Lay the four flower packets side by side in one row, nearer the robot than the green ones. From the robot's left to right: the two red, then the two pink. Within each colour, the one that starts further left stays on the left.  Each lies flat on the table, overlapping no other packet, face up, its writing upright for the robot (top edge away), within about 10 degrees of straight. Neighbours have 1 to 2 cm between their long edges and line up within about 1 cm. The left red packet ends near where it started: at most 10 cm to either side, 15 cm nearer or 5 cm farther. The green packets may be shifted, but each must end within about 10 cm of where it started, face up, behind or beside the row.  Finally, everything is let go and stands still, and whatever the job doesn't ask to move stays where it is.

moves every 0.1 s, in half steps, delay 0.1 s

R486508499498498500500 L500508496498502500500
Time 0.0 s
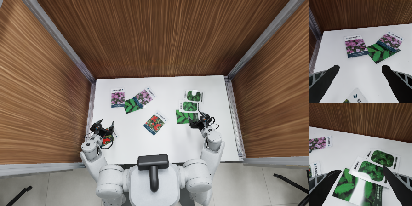C571 R563783328474557578595500532082e561772205 L412786317515559579598499482083e435773197

R472516496496494500500 L500516494498506500500
R452526493494490498500 L499526488496510502500
R440534492494488498500 L497532484494512502500
R432536492494488498500 L497534484492512502500
R434536490492488498500 L495536484492512502500
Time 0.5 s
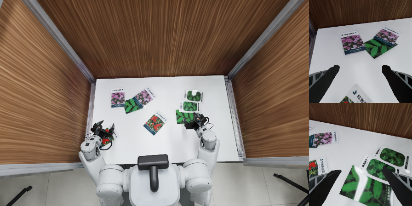C571 R552790327469561573592499539082e560772204 L413791315521562576596499473083e431772196

R434534490492488498500 L497534484494512502500
R436534492492488498500 L497536484494512502500
R434536490492486498500 L499536484494514502500
R436536492494488498500 L499536482494514504500
R436536492494488498500e483508509 L499534482494512504500
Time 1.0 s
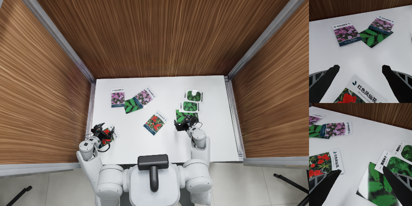C571 R536798325464566566587499549082e560772205 L412800311528566570593500462083e426769194

R434536492492488498500e481510513 L501536484492512502500
R432534492494488498500 L501536484492512502500
R434534492494488498500 L499534484494514504500
R434534492492488498500 L499536484494514504500
R436534494494488498500 L499536484494512504500
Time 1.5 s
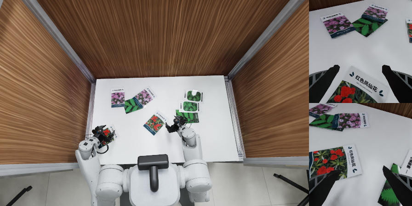C571 R520808323460571557582500557082e557774207 L412808308535570563588500452083e421767194

R436534492494486496500 L499536482494512504500
R436536492494488496500e473512518 L499536482494512504500
R460520496496492498500e469508508 L499522488496508502500
R462516494496494500500 L501518490496508500500
R462520498496494498500 L501522490496508502500
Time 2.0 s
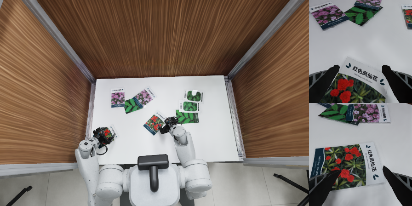C571 R508814322458575551577499564082e553777211 L412815304538573557583500444083e418766194

R458522493496492500500 L500522492496508502500
R478512499 L500512496
R482510499498496498500e472504500 L498508496
R480512499e466504502 L500510496500504502500
R476510497498498500500 L500512494
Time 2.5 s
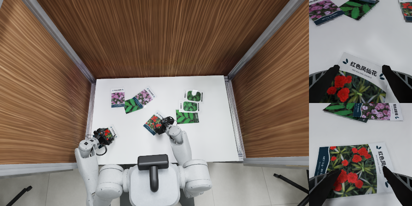C571 R500818321457577548574500568082e549778213 L412818303540574554580500440083e416765194

R484510497 L500510494498504502500
R486506499498496500500 L498508496
R488506499e474502500 L500508496
R490506499e466500496 L500506496498502500500
R490506497 L500506496
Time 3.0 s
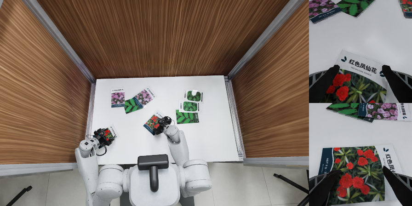C571 R497820321456577546572500569082e545778214 L412820302541575552579500439083e415765195

R494508498498498500500 L500506498498504500500
R492506498 L500506498
R494502500e478498497
Re478498495
hold
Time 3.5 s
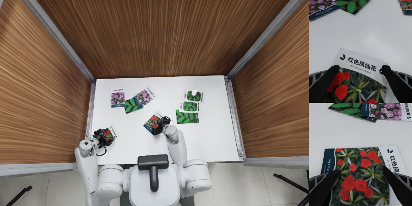C571 R495820321456577545571500570082e542778214 L412821302541575551578499438083e414765195

R502504498
R502504498
hold
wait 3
R498504500 L502504502
R498506500 L504506504
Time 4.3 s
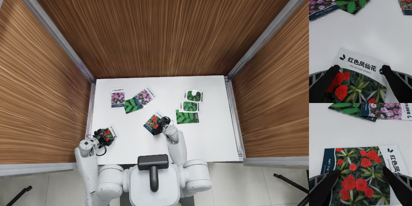C571 R496821320456578545571500570082e540778213 L412821302542575551578499437083e414765195

R500508500 L504508504
R500508502e476498497 L504508504
R500508502e470496496 L504508504
R498506500 L504508504
R500508500500500498500 L504508504
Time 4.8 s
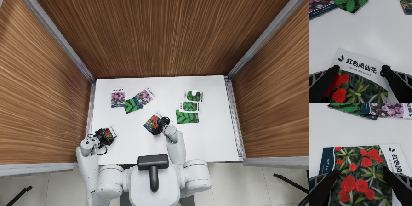C571 R495823320456578545571500570082e537777213 L413823303542576551578499437083e415766196

R500508500 L506508504
R496508500 L506508504
R496508500e478498499 L504508504
R498510498e476496499 L502510502
R500500500500500500500 L500500500
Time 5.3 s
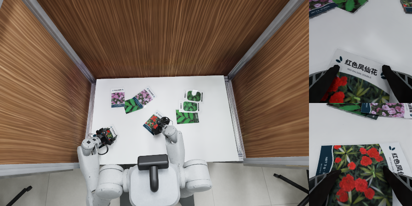C571 R495824321456577546571499570082e535777212 L414824304542575551578500437083e415766197

R500500500 L500500500500500500500
hold
hold
L498506500
L498510498
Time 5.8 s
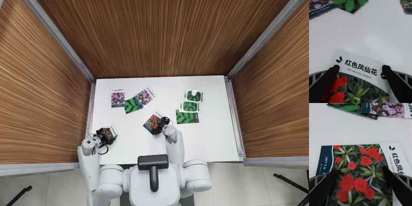C571 R495824321456577546571499570082e534777212 L414824304542575551577500437083e415766197

L500512498
L500500500
L500500500500500500500
hold
hold
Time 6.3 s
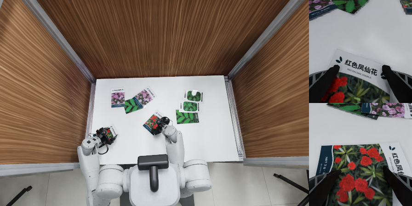C571 R495824321456577546571499570082e534777212 L414824305542575552577501436083e415767197

hold
hold
R500506500 L500506498
R500510500 L500508500
R498510494500498502500 L498508498500494500500
R495510488498494500500 L496506496498490500500
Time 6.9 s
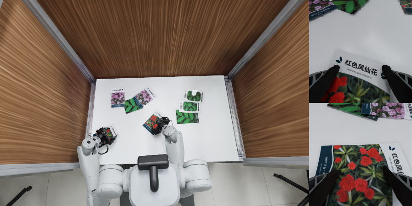C571 R494824322455577546571498571082e534777212 L414824305542574552577501436083e416767197

R491510477496490500500 L493508490498482500500
R486510471496486500500 L489508489498476500500
R480510467498482500500 L487508485498470500500
R476510460496478500500 L483508485498466502500
R474510460496480500500 L483508483496464500500
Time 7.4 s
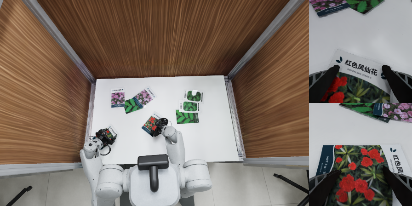C571 R490824316449576540560499580082e537777212 L412824304529574561590501455083e425768193

R476508464498482498500e508500496 L483508483496464500500
R474510464496482498500 L483508483498464500500
R474510466496482500500 L483508481498462500500
R476508468498482500500 L481508481496462500500
R476508468498484500500 L481508481496464500500
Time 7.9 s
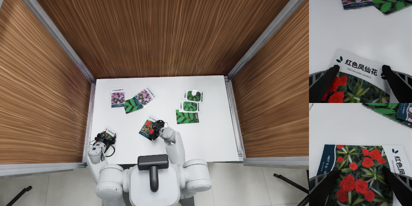C571 R484824310444577532547498588081e540778212 L408824302509574567599501486083e441769190

R476508468496486498500 L479506481498464500500
R476508470496486498500 L477506479498462498500
R476508472498484500500 L475508478496462498500
R476508472498484500500 L475508480496462498500
R476508470496486500500 L477506483498468498500
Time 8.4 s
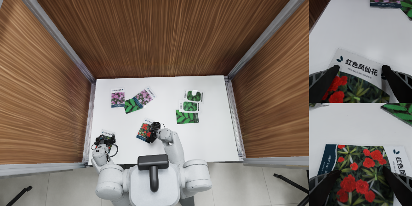C571 R477824304441577524536499593081e542778213 L402824299488575565598500518083e456770191

R478508473498488498500 L477506483498472500500
R478508475498488498500 L481508483496480500500
R478508473498486500500 L487506485498484498500e508498500
R478508475498486500500e517504511 L489506487498490498500e494498492
R478508475496488498500e517504513 L498508492
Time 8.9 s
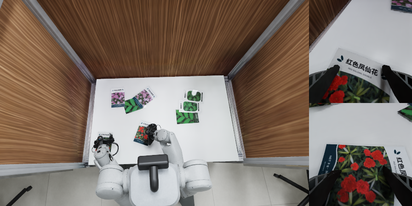C571 R471824299438577517526499597081e543778214 L398824297478574563594499534083e463769194

R479506477498488498500 L499482482
R481506477498490500500 L500460472
R489506481498494500500 L497462478
R485508481498492498500 L497484490e489492481
R479506477498488498500e513502515 L498498496e487496485
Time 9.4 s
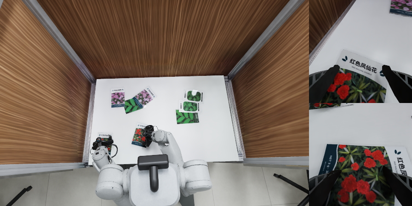C571 R467824295438577513519499598081e545779217 L398819293478575562594499535083e462768190

R478506475498488500500e515504517
R481506479498490500500
R487506483498494498500
R491506485498494498500
R491506485498494500500
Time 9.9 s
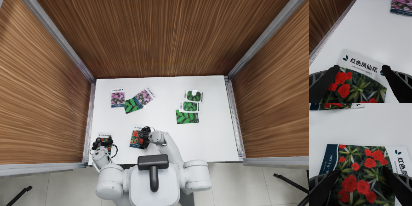C571 R462824291437577508512499599081e546779219 L397819293478575562594499534083e460767189

R491506485498494500500 Le487496489
R491506485 Le487496489
R493506488498496498500e513502511
R493506490498496498500e515502513
R495506490500494500500
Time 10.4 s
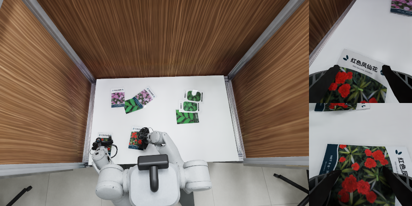C571 R460824290437578506509499600081e547780221 L397819293478575562594500534083e459767188

R495506490
R496506492
R498506492
R500506494
R500506494
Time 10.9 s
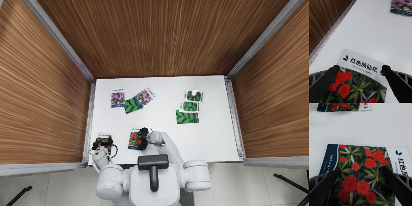C571 R459824289437577505507499600081e547780222 L397819293478575562594500534083e457767187

R500506494
R500506494
R500506494
R500506494
R498506492498498498500 L502502504500508500500
R495506490 L502504506500514500500
R491506487498494500500 L499506512500524502500
R489506485498492500500 L499508516500532502500
R485506483498490498500 L495514518498536502500
R481506481498490498500e505502520 L495520518498536502500
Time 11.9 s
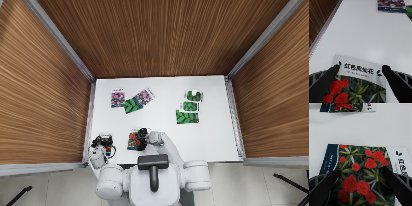C571 R456824287437577502502499600081e547780223 L399821297494575565599499511083e446767186

R479506481498490500500e507502520 L493520514500528502500
R481506481500490500500 L495518512500520502500
R481506481500490498500 L498514508500510502500
R481506481498490498500 L498508506
R481506481498490498500 L498506502500496500500
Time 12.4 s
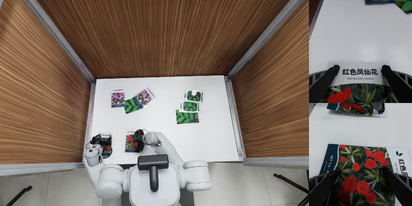C571 R451824283437577497494499600081e547781227 L398824299503575566600500496083e435766186

R481506481498490500500 L496506500500492500500
R483506483498490500500e505502522 L494504500500486500500
R487506485498492498500e507502522 L490504499498482500500
R493506490500494498500 L490504501498486498500
R495506490 L492504502500492498500
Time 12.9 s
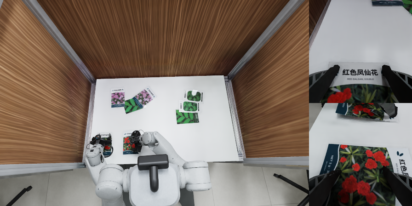C571 R447824281437577493488499599081e546781231 L397824299497575566600500505083e438768187

R496506492 L494504500
R500506494 L496504498
R502484496 L497478486
R502462496 L498454474
R498464500e511500521 L499464482
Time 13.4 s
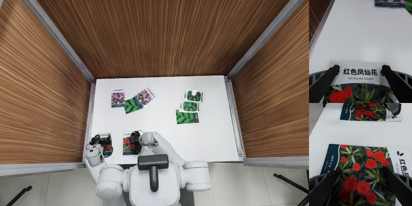C571 R447822279438578492488501599081e546781232 L396820297495575565600500508083e440767187

R494482502e509500517 L500490492
R498494500
R496494498
R496494498
R496494498
R498494500
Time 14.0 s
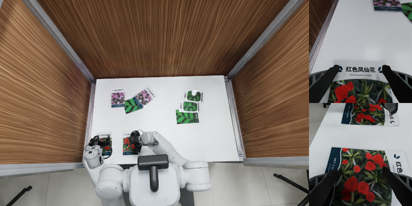C571 R447820279438578492487500599081e548781234 L396819296495575565600500508083e440766185

R498496500
hold
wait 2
R512496503500502496500
R524494505501504490500
R541494511503508484500
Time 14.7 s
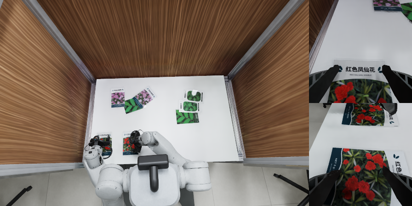C571 R448819280439579492488501599081e548781235 L396819296495575565600500508083e440766185

R551494511503510482500
R551496511503510482500
R541498511501510486500
R534500508501508488500
R520502505500504492500
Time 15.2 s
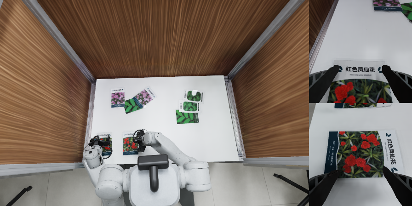C571 R461818282452588498498501600081e554780238 L396819296495575565600500508083e440766185

R516502505500502494500
R518504505500504494500
R518504505502504494500
R516504503500504494500
R512504503
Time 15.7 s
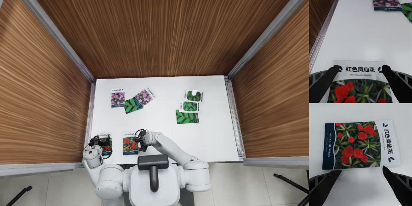C571 R464819283456590500501501600081e557779240 L396819296495575565600500508083e440766185

R510504505500502496500
R512504505
R512504505500502496500
R512502503
R506502502
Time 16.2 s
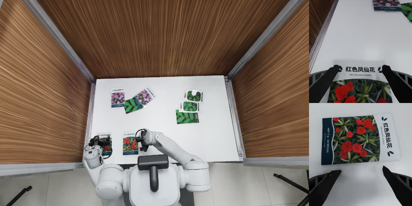C571 R467819283459591500502501600081e558779241 L396819296495575565600500508083e440766185

R504502502
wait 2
R502506502500502498500
R504510502
R502512498500504500500
R502512500e491504477
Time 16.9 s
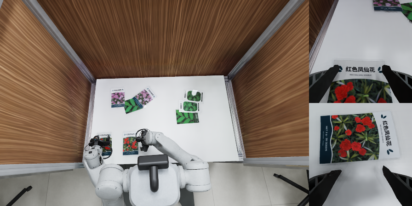C571 R467821284459591502503500600081e558779240 L396819296495575565600500508083e440766185

R502510498
R504512500
R504512500
R502512500500502498500
R500512500e487504481
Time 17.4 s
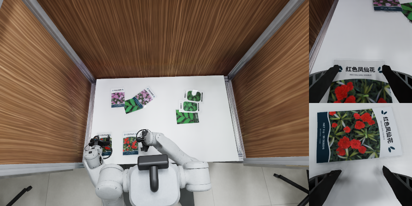C571 R468823284459591502504500600081e557780237 L396819296495575565600500508083e440766185

R500512500e485504477
R500512496
R502512500
R502512500
R502512500
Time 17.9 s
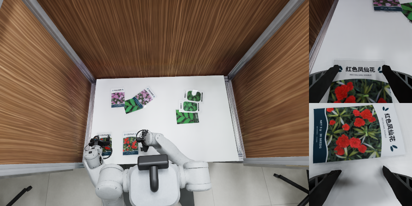C571 R467825284459591502504500600081e555780234 L396819296495575565600500508083e440766185

R504514500
R500500500500500500500
hold
hold
hold
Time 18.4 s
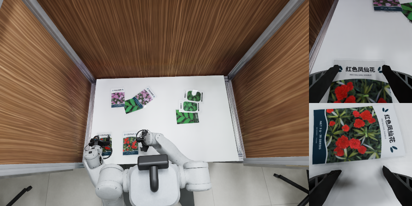C571 R467825284459591502504500600081e554780233 L396819296495575565600500508083e440766185

R496500500
R490498499
R482498497
R478500495498502500500
R471502490e465504490
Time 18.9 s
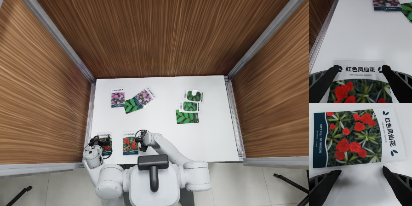C571 R464825283459591502505500600081e552780234 L396819296495575565600500508083e440766185

R467502490e459504485
R463500490498496500500
R464502498498494500500
R464500504500492500500
R464500504500492500500e458500503
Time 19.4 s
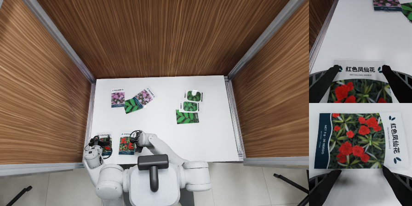C571 R455825282459591500502500600081e544781235 L396819296495575565600500508083e440766185

R478500503e476500505 Le500500500
R478502501498496500500
R488504503e495500518 Le500500500
R478500501500496500500
R486502503e493498514 Le500500500
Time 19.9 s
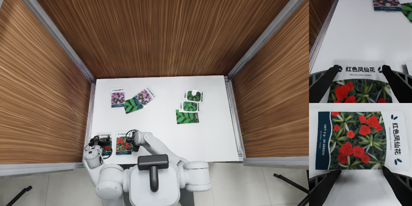C571 R450825283459591499497500600081e539781238 L396819296495575565600500508083e440766185

R484500501500496500500
R492502502e497498512 Le500500500
R486500499
R490502501e497498512 Le500500500
R490502499
